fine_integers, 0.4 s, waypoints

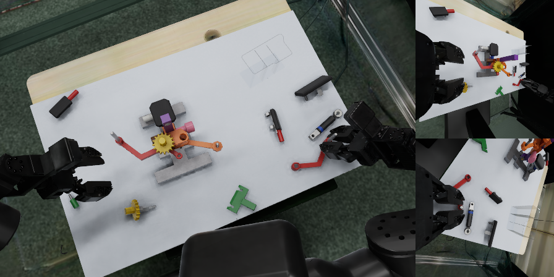R 271 -373 27, 45 23 -86, 47 -88 1, 16. L 387 180 134, -2 -57 -82, -100 2 1, 44. Camera 131 40 1046, 25 -12 -96, -39 -92 1
27092,-37330,2652,-28310,-7136,-7742,1587,38721,17957,13407,18472,-18829,5732,4438

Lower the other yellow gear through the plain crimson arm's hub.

27092,-37330,2652,-28310,-7136,-7742,0,31734,20867,5987,14688,-15757,8014,5228
